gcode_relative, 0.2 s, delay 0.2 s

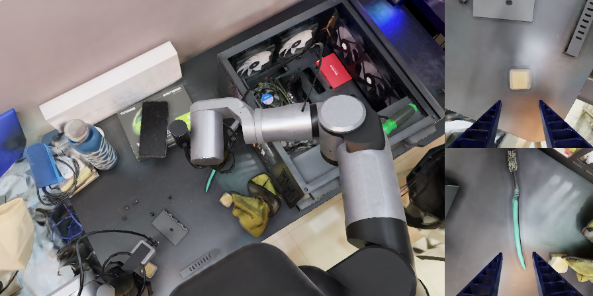R 388 -154 70, 5 -10 -99, -88 -47 0, 39. L 235 150 63, 11 -23 -97, -91 -42 0, 49. Camera 140 -31 1095, 26 -15 -95, -51 -86 0

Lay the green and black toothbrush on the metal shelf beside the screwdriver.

T1 G91 G1 X-0.4 Y4.0 Z-24.5 A0.0 B0.0 C0.0 S29.8
T2 G91 G1 X0.0 Y0.0 Z0.0 A0.0 B0.0 C0.0 S49.8
